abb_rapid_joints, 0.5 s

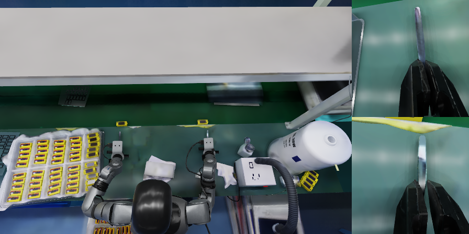R joints -17 -15 -14 -20 -1 65 12, 337 -250 24, 79 -10 -61, 0 -99 17, 8. L joints -13 61 -12 -18 -68 41 39, 321 254 23, 77 17 -62, 5 -98 -20, 4. Camera 50 -46 1017, 41 -2 -91, -1 -100 2
T_ROB_R: MoveAbsJ [-16.7,-15.4,-13.6,-19.9,-0.9,65.1,12.2], vmax, fine, tool0;
T_ROB_R: g_MoveTo 8.4;
T_ROB_L: MoveAbsJ [-12.7,61.0,-12.1,-18.1,-68.2,40.6,38.8], vmax, fine, tool0;
T_ROB_L: g_MoveTo 3.5;

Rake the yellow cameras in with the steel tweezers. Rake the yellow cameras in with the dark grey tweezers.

T_ROB_R: MoveAbsJ [-14.3,-7.6,-19.8,-19.6,1.3,58.0,9.7], vmax, fine, tool0;
T_ROB_R: g_MoveTo 0.0;
T_ROB_L: MoveAbsJ [-6.7,54.5,-9.3,-18.4,-66.6,29.8,40.0], vmax, fine, tool0;
T_ROB_L: g_MoveTo 0.0;
